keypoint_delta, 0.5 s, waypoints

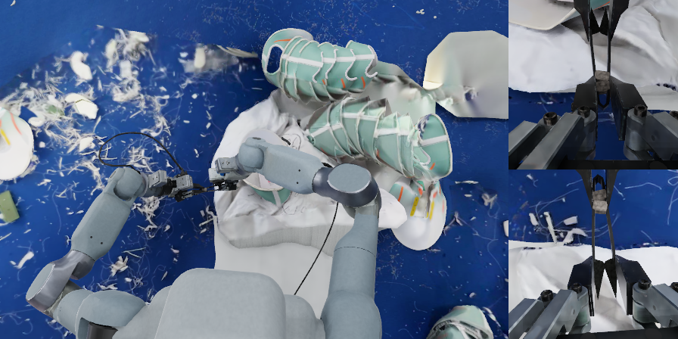R -117 1385 382, -42 90 -9, -20 0 98, 19. L -172 1380 371, 70 71 13, 18 0 -98, 11. Camera 1529, 1 95 31, 100 -1 0

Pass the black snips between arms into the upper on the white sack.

R500500500496500518503500482 L495494499506501463492501539
